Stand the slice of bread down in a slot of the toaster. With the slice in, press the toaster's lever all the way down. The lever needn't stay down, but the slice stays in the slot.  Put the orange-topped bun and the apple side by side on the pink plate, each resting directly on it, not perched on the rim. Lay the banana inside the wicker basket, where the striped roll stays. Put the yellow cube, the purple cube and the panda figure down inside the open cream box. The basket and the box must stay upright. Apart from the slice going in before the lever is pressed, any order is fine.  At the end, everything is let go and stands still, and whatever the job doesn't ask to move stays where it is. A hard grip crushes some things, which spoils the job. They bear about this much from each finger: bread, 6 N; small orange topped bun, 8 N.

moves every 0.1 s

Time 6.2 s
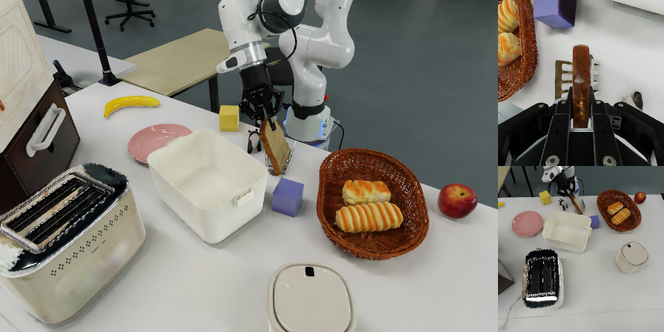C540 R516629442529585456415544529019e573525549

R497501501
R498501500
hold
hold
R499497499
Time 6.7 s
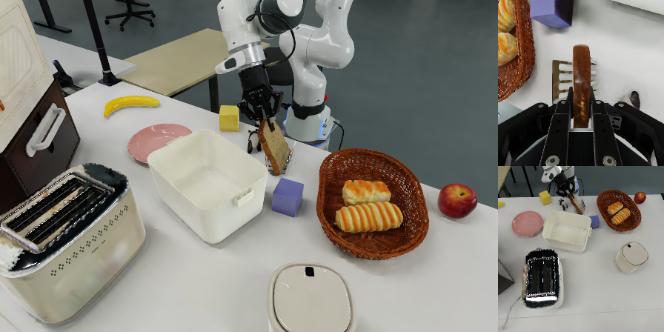C540 R515629442529585457415544529019e573524548

R499496500
R495487502
R491478504
R487465506
R483456509
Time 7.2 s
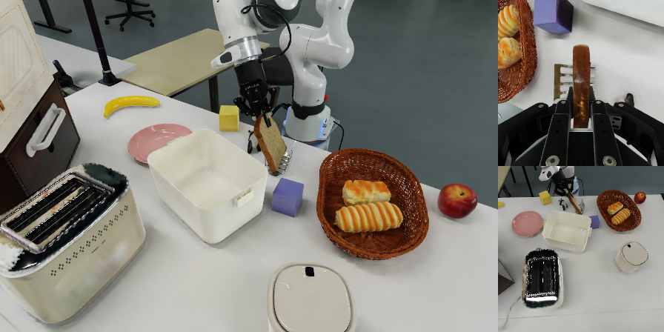C540 R512624441529585456415544529019e574524547

R484455511
R486458512
R493471511
R499482509
R503490509503501499500
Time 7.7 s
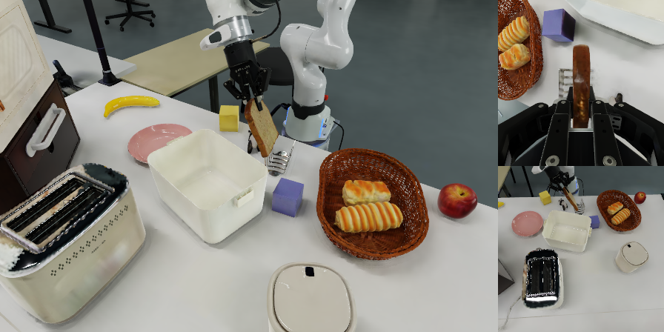C540 R506614442529585456414544527019e575525547

R504494509503501499500
R504494508503501499500
R504494508
R504494506
R503495504
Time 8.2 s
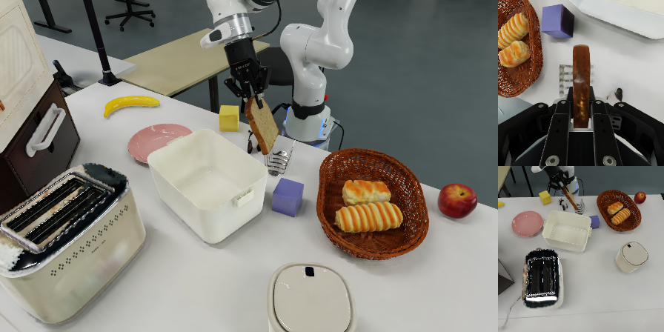C540 R507613444530586458415544529019e576525547

R503497502
R502499500
R502501499
R502502498
R502503499
